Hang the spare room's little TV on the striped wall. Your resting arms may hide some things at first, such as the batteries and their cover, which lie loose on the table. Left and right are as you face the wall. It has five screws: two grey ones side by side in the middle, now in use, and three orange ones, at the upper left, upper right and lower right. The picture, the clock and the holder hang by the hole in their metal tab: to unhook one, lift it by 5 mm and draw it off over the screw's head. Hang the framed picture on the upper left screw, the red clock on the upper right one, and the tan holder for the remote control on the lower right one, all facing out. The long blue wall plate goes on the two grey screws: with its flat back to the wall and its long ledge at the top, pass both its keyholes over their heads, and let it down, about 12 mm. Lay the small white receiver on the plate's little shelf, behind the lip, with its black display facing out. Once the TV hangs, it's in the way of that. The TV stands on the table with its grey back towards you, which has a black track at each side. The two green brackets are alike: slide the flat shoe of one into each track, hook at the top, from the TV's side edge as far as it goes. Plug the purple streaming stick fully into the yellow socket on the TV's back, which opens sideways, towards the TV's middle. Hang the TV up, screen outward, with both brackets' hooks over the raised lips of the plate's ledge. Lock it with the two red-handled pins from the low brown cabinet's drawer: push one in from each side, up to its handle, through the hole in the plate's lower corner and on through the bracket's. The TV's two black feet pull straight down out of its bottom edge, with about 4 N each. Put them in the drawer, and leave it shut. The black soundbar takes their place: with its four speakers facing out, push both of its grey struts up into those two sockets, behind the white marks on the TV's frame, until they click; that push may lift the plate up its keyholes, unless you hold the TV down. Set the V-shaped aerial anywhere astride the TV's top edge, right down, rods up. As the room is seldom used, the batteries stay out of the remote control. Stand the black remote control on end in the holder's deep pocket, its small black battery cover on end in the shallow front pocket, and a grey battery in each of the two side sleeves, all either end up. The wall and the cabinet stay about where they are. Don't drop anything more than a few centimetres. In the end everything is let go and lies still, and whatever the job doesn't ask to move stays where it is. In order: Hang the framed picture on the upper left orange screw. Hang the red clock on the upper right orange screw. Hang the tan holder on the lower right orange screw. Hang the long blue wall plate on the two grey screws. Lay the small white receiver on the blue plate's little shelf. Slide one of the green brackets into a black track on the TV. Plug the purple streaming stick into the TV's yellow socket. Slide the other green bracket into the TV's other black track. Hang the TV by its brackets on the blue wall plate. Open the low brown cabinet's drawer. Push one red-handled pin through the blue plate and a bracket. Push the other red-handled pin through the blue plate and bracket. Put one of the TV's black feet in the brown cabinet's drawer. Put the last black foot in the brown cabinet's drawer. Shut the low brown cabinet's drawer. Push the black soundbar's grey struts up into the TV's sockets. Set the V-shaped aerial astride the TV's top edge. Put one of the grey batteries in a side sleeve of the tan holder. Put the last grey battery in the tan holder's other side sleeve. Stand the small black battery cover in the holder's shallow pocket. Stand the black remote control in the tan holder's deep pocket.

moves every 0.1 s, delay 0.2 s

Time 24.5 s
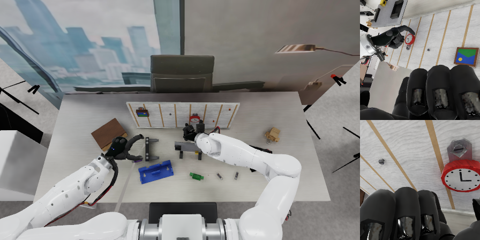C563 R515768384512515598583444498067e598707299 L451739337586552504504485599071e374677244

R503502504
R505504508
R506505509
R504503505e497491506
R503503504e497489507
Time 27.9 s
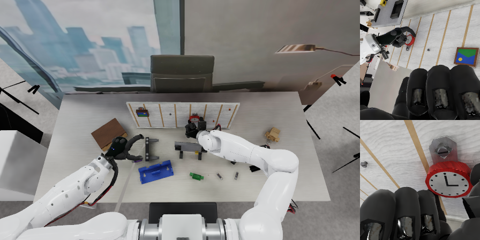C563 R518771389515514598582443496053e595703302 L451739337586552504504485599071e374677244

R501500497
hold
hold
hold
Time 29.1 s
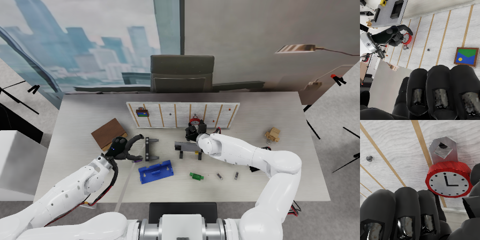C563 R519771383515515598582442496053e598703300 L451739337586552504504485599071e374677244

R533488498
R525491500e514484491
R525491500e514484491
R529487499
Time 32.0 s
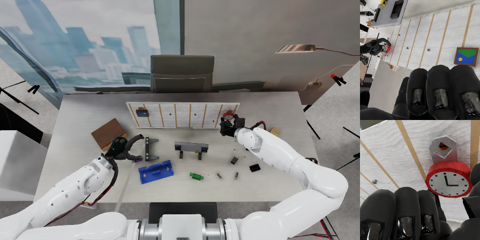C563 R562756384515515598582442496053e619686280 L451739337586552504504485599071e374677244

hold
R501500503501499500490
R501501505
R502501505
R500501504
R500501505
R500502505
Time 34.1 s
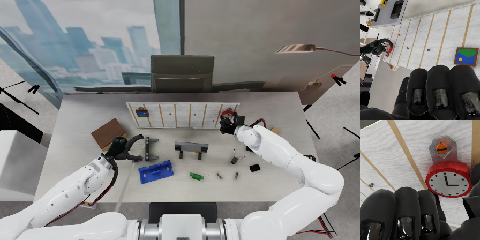C563 R562757388514515598582443497053e617687283 L451739337586552504504485599071e374677244

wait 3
R500500500500500500518
R500500500500500500518
R500500500500500500515
hold
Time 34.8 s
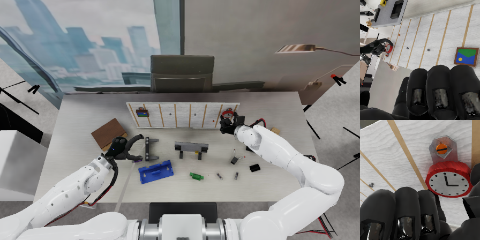C563 R562757388514515598582443497064e617687283 L451739337586552504504485599071e374677244

hold
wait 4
R500500493
R500500488
R500500489
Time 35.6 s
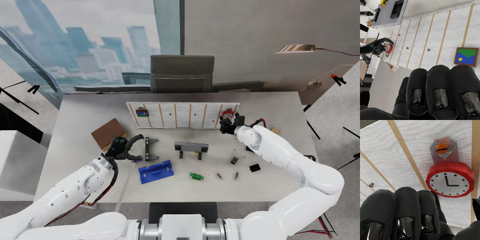C563 R562757387514515598582443497066e618687282 L451739337586552504504485599071e374677244

R500500491
R500500491
R500500491
R500500492
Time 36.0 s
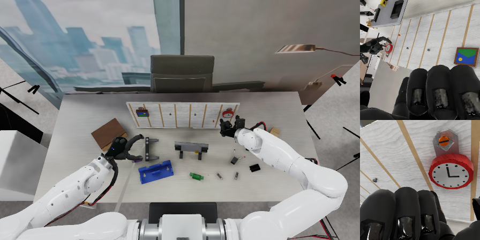C563 R562757383514515598582443497066e619687279 L451739337586552504504485599071e374677244

R500500492
R500500492
R500500493
R500500496e500495500
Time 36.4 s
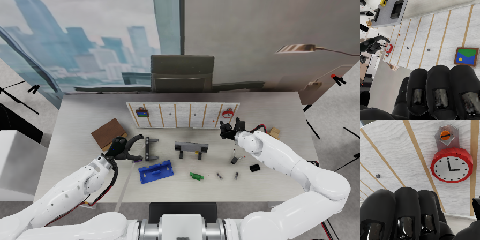C563 R562757380514515598582443497066e620686278 L451739337586552504504485599071e374677244

Re500495502
R498498500
R497497500
R498499500
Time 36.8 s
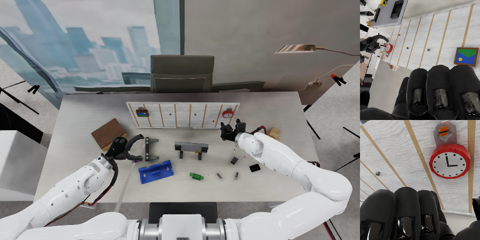C563 R563757379515515598582443496066e620685277 L451739337586552504504485599071e374677244

hold
hold
hold
hold
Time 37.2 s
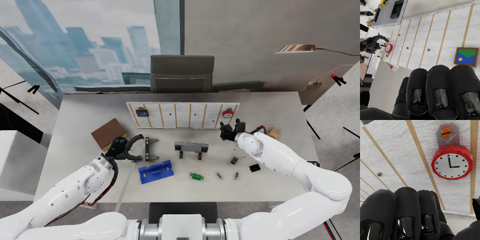C563 R562757379514515598582443497066e620685277 L451739337586552504504485599071e374677244

R505499499498498496494
R509498499496497493494
R516496501495496489500
R521496501494495486500
R523497501493495485500
R523498501493495484500
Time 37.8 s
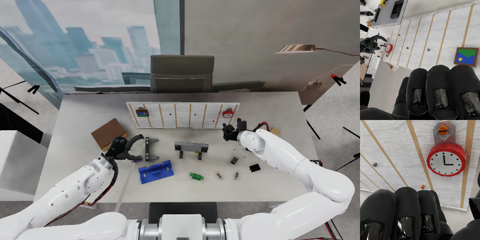C563 R567757378510521597572431508062e620682277 L451739337586552504504485599071e374677244

R523500501493495484500
R522501501493494484500e494483510
R521503501493494484500e492481513
R521501502493493483500
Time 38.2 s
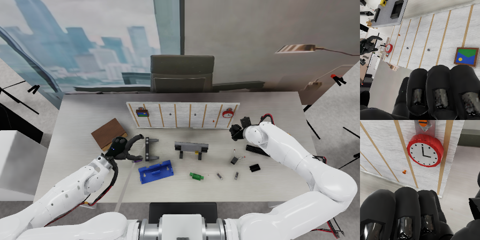C563 R575758377508530595556420520062e620679278 L451739337586552504504485599071e374677244

R520503502493493484500
R521505501492494484500
R521508500492494484500e485482519
R520508500493494484500e482479521
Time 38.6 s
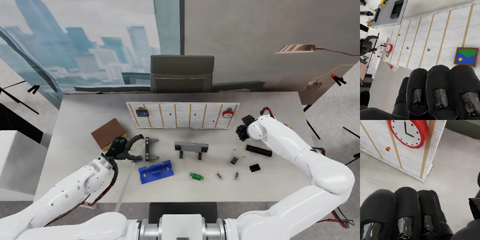C563 R584760377507538592534412534062e616673284 L451739337586552504504485599071e374677244

R521506501493493483500
R520506501492493483500
R521508500492493483500
R521509501492493483500
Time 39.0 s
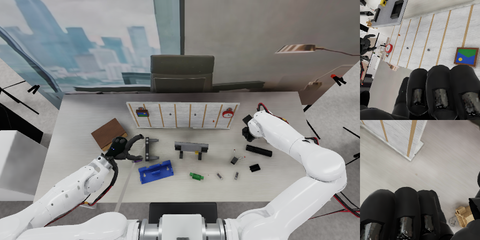C563 R593765376509548587507412548062e608667292 L451739337586552504504485599071e374677244

R521508501492493483500
R520509500492493483500
R521510498491493483500
R521510498491493483500
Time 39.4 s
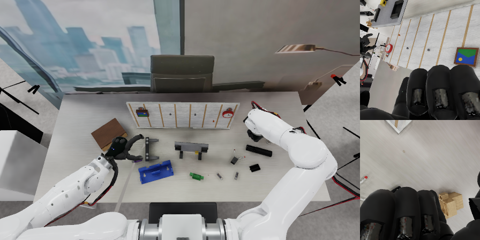C563 R602768376513555582482420557062e599664301 L451739337586552504504485599071e374677244

R521510499491493483500e467503522
R520511499491493482500e466507521
R519511500492492482500
R519513498491492483500
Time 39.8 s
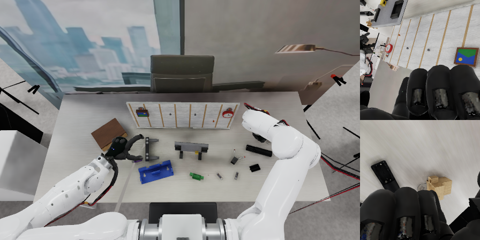C563 R610772375519561577462432563062e589664308 L451739337586552504504485599071e374677244

R520515497491493484500
R520515498491493483500
R520516498491493483500
R520517498491493483500
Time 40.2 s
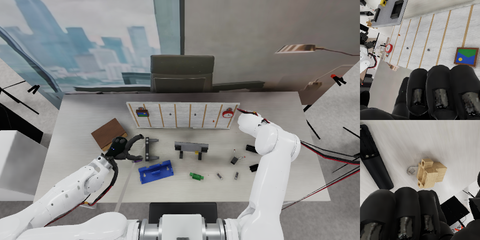C563 R620777374527565571440454565062e577673314 L451739337586552504504485599071e374677244

R520519497491493483500
R518520497492493484500e477542503
R511515498495495490500e481530501
R507512499495496492500
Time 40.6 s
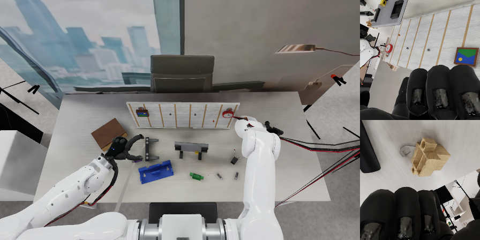C563 R629783374536565566426477563062e569685317 L451739337586552504504485599071e374677244

R508511500495496492500
R509513498496497492500
R508511497497498493500e489525496
R505507498498498496500e487517497
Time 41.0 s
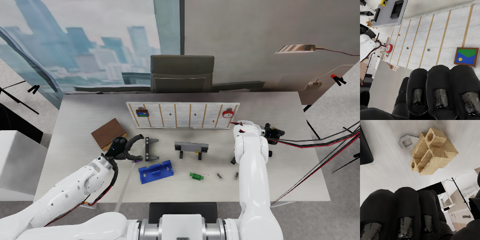C563 R632787374540565564421489560062e564696316 L451739337586552504504485599071e374677244

R502504501498496496500
R503505501498498496500
R504507499497499496500
R505507498498498496500e494519494
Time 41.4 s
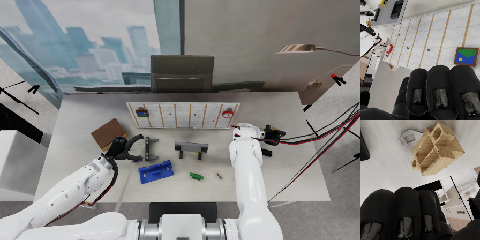C563 R634789374542565564419495559062e562703315 L451739337586552504504485599071e374677244

R506506498498498496500e493518494
R502503501498498497500
R499503500
R500501499
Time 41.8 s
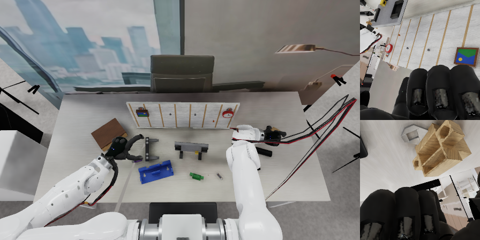C563 R635791373544564563418499558062e561708313 L451739337586552504504485599071e374677244

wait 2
R501506500
R501510500
R502512498
R502509498
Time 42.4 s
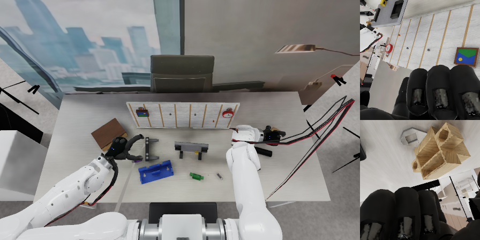C563 R635793374544564563418500557062e562711312 L451739337586552504504485599071e374677244

R501508498
R500508499
R500509498
R501509498
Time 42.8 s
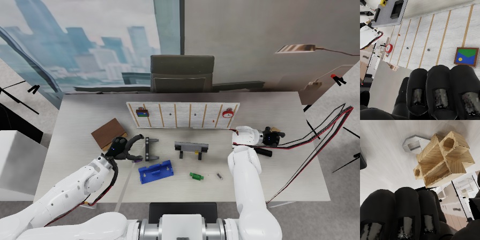C563 R635796374544564563418500557062e564717309 L451739337586552504504485599071e374677244

R501507498
R501504498
R501501499
hold
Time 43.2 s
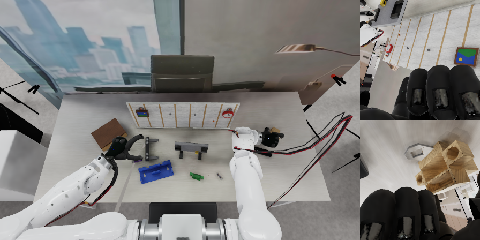C563 R636798373544564563418500557062e566721306 L451739337586552504504485599071e374677244

hold
hold
R500501499500500500460
R500500500500500500460
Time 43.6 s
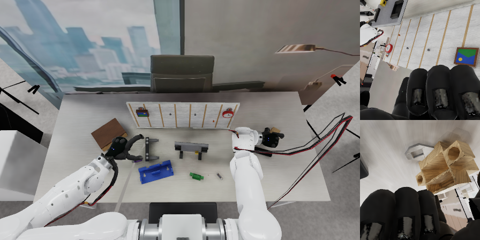C563 R636798373544564563418500557062e566721305 L451739337586552504504485599071e374677244

R500501499500500500460
R500501499500500500460
R500501499500500500460
hold
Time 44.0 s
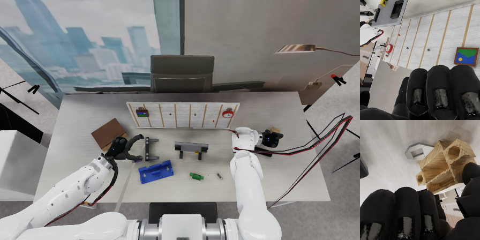C563 R636798373544564563418500557043e566721306 L451739337586552504504485599071e374677244

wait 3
R500489500
R500476500
R496469502500502501490
R493469505502503502490
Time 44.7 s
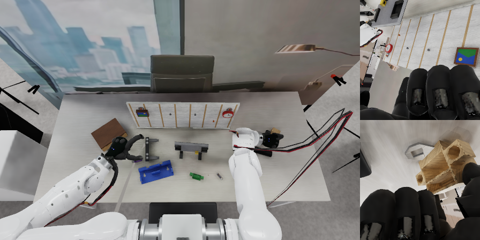C563 R636796371544565562418500558043e563715309 L451739337586552504504485599071e374677244

R488480502504506506490e484473511
R484488500504509509490e487478508
R481488501504509509490
R479490498505511511490
